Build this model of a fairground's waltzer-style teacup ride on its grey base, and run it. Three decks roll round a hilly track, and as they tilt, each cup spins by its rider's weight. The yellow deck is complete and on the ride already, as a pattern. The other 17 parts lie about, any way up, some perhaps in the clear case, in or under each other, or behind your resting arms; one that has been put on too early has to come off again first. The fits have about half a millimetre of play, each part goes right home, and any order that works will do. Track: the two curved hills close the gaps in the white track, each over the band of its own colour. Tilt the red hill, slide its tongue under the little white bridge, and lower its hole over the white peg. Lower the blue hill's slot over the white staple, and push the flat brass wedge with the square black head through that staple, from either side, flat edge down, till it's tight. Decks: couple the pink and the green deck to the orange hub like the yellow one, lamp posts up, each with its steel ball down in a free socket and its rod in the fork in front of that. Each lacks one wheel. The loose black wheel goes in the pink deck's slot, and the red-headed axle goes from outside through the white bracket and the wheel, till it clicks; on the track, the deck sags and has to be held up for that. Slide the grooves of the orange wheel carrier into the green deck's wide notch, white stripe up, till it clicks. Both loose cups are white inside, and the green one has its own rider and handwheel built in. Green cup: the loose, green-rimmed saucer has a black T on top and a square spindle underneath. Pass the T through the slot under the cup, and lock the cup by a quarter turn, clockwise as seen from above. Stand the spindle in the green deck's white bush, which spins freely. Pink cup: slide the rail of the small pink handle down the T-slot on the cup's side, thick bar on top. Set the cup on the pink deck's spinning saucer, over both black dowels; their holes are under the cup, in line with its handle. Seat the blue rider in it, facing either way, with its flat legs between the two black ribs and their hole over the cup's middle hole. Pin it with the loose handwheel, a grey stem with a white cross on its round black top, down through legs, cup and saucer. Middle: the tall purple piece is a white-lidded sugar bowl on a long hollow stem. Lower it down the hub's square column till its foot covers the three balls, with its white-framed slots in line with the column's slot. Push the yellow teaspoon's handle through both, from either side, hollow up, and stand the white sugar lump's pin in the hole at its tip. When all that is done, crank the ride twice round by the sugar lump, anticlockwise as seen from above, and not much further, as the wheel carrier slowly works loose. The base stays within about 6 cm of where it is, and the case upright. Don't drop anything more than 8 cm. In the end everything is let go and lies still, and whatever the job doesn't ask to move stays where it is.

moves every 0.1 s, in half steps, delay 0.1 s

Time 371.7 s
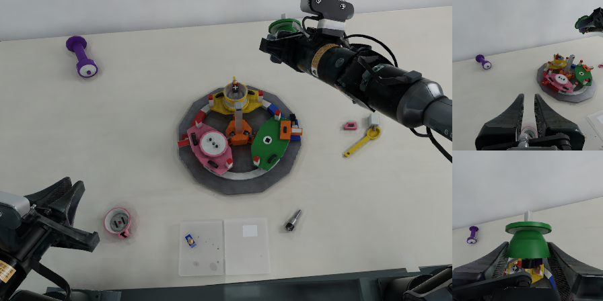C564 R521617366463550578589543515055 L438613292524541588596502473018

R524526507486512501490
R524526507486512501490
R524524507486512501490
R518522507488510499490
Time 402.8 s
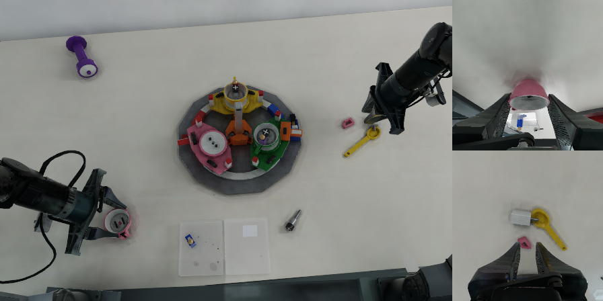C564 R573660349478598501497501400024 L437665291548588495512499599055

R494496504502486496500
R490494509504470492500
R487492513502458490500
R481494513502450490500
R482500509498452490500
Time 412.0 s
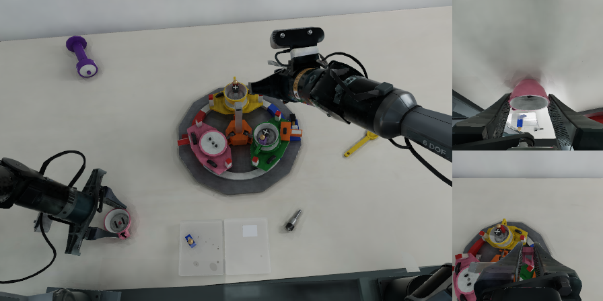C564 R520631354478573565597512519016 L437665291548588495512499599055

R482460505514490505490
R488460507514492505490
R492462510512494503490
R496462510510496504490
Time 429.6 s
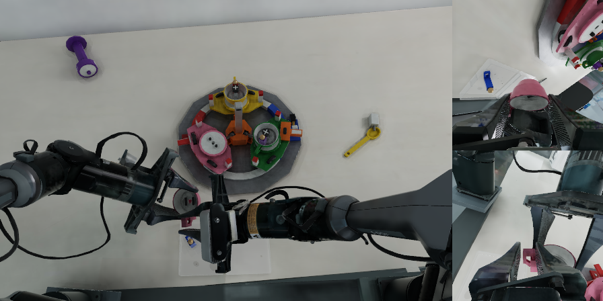C564 R473646284411545507493471595022 L476646296570571499549452573055

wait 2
R498496498498500500500
R494492496496498500500
R496492496
R496492496
R496492498
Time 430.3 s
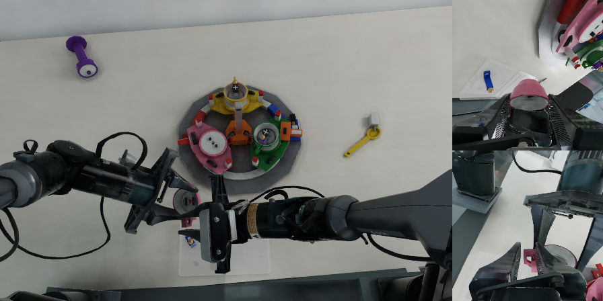C564 R473646284411545506493473596022 L476646296570571499549452573055

R496492500
R496492500
R496492500
R498492500
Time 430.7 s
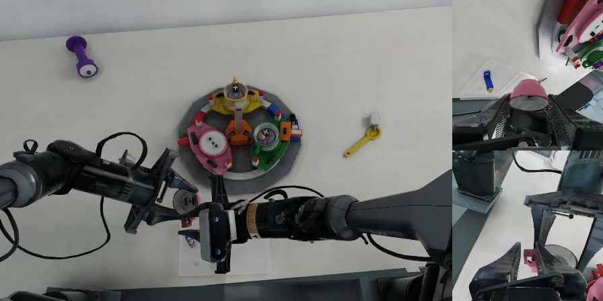C564 R473646284411546506492473596022 L476646295570571499550452573055

R498492500
R498494500
R498494500
R498494500
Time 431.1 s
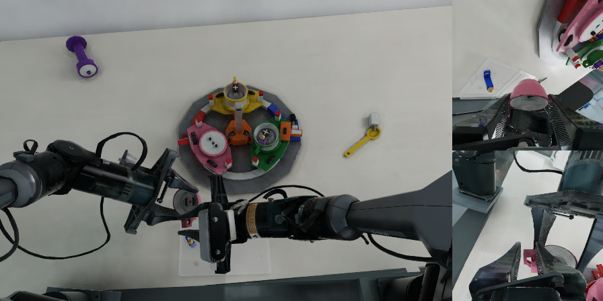C564 R473646284411546506492473596022 L476646295570571498550452573055

R498496500
hold
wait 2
R510494498 L503502516490492507490
R520490501498498500500 L506502532479486515490
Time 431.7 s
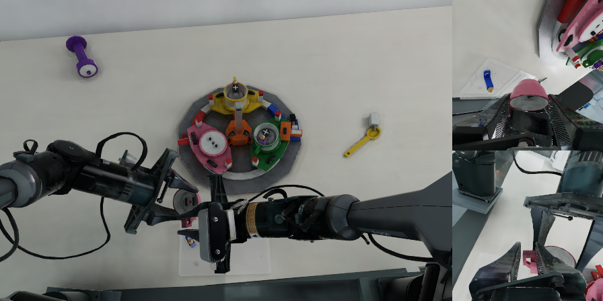C564 R472645284411545506492472596022 L476646295570571498550453573055

R536484504498502498500 L510502549473476521490
R552486507498504498500 L509506559473470525490
R557480527500516496500 L509506557475470525490
R556476549502524496500 L509506555479470523490
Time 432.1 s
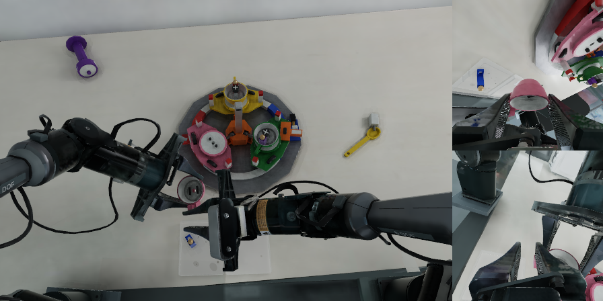C564 R477640285410544506493471596022 L478646302563577496545468583055

R549478553502526496500 L506506548485474517490
R551478557500530498500 L508504548487474517490
R557478561500534498500 L510502551489472517490
R555478559500534498500 L510502551491472516490
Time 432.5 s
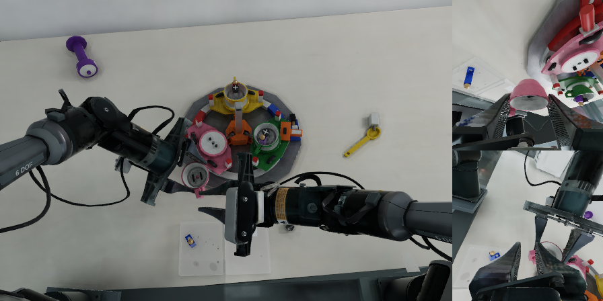C564 R484634293412543519505468595022 L480646310555583496536480591055

R561478557500534498500 L511500553493470514490
R565480555498534498500 L513500555493468514490
R564484549498532498500 L515500553495470514490
R568484547496534498500 L517498555495468512490
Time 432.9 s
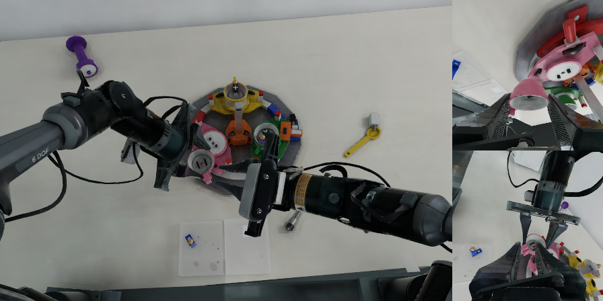C564 R493628302416542536523467592022 L482645317549587499523487596055

R574482546496534498500 L519496557497466512490
R570486540496532498500 L517494553498468510490
R574488534494532500500 L517496553500468508490
R581488532492534502500 L517500553502468506490
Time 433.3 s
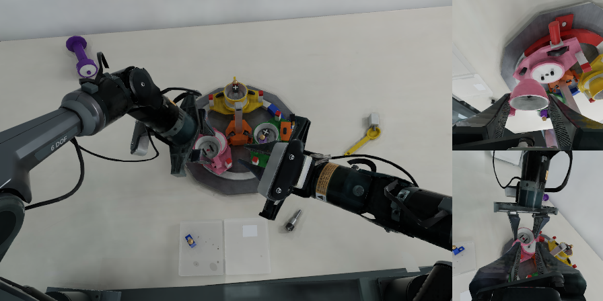C564 R503622310423541550539467586022 L485644324543590504508492599055

R575490528492532500500 L518502549502472506490
R577492522492532502500 L510512537504480504490
R583492518490534503500 L503522526504488502490
R575496516490530503500 L497524520504494500490
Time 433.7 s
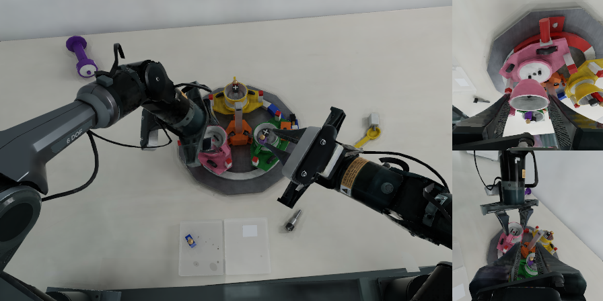C564 R515618314432540562554470579022 L487645330539592509496492600055

R578500510490530503500 L497518514
R584500504488532505500 L498512510
R574502502488530505500 L498508508
R576504496486530507500 L498506508
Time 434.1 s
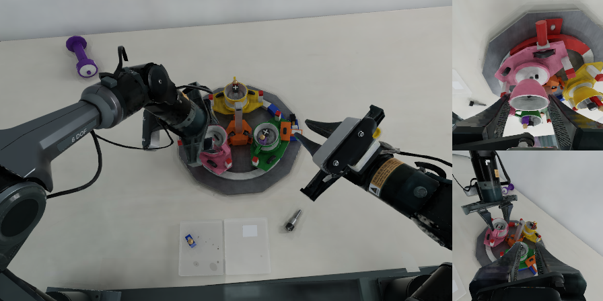C564 R527614316442539571567473569022 L487647331539592510495491599055

R583506490486532509500 L500506508
R571510489488528509500 L500506508
R571514484485528511500 L500506506
R577514476485530511500 L500504502
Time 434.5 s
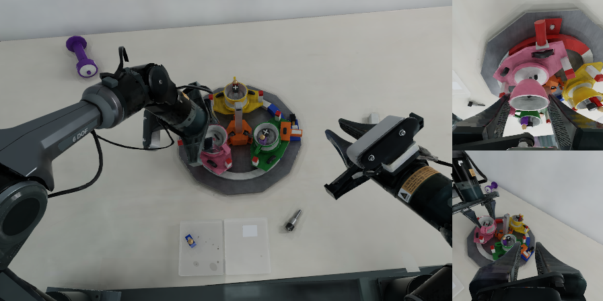C564 R539612315452539579579480558022 L487648331539592511495491599055

R563516477486526509500
R560522471485524511500
R556522467485522513500
R552526467485522513500
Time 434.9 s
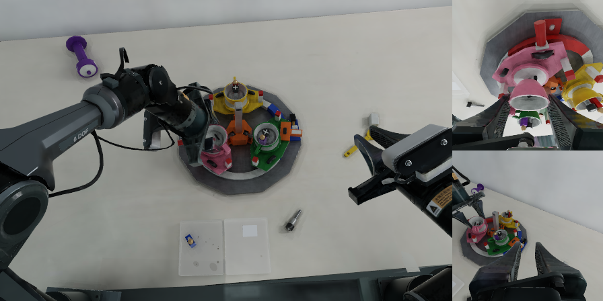C564 R550611311461539584588488546022 L487648331539591511494490599055

R535522476488516509500
R525524477488512507500
R521522477490510507500
R519524477490510507500
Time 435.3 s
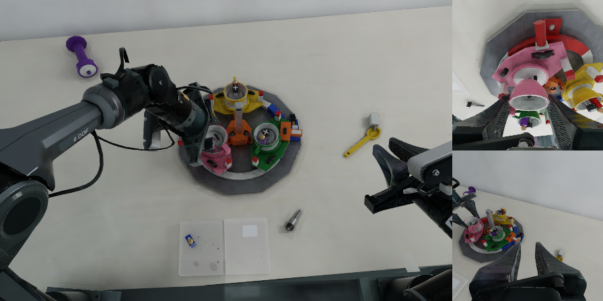C564 R556612307467540585592495538022 L487648331539591511494490599055

R517524481490510507500
R515522483492508508500
R513520485492508506500
R513520485492508506500
